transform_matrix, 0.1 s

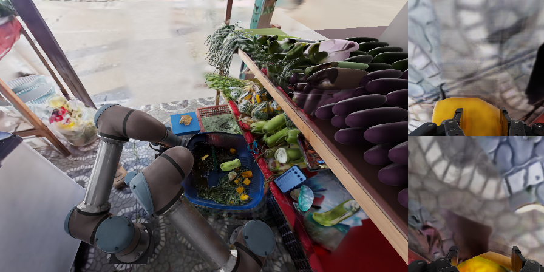R 325 266 46, 17 -17 -97, 20 97 -14, 73. L 498 234 65, -50 10 -86, -21 -98 1, 52. Camera -111 -40 1163, 64 -1 -77, 2 -100 3
right matrix: -0.965 0.198 0.175 0.325 0.167 0.970 -0.174 0.266 -0.204 -0.139 -0.969 0.046; gripper: 0.073
left matrix: 0.839 -0.205 -0.504 0.498 -0.179 -0.979 0.101 0.234 -0.514 0.005 -0.858 0.065; gripper: 0.052

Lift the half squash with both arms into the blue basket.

right matrix: -0.965 0.197 0.175 0.328 0.166 0.970 -0.178 0.265 -0.205 -0.142 -0.968 0.045
left matrix: 0.842 -0.204 -0.500 0.497 -0.179 -0.979 0.099 0.233 -0.510 0.006 -0.860 0.067; gripper: 0.053
